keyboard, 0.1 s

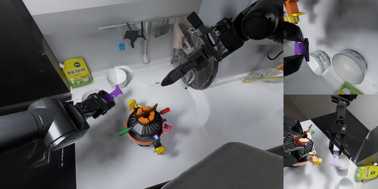R 83 455 364, -75 63 -23, 22 55 80, 25. L -149 613 400, 20 68 71, -65 -44 61, 29. Camera 766, 0 83 56, 100 0 0

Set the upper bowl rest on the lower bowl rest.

R> a2 f1 w3 i1 q1 x1 L> d2 r5 e1 j1 x29
